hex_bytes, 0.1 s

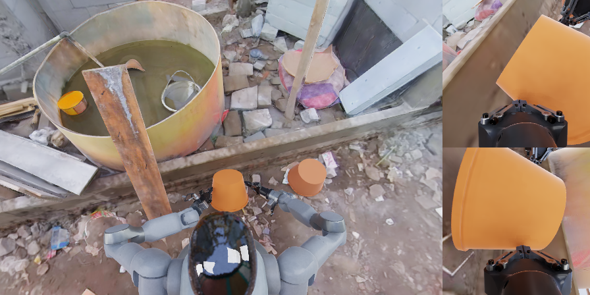R 134 1386 526, -78 30 55, -13 -94 33, 0. L -70 1379 487, 36 54 76, 59 51 -63, 0. Camera 1568, -1 87 49, 100 1 0

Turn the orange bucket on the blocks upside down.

81178F8287CA7FE7D7FFF7A682E80583881381FFFF
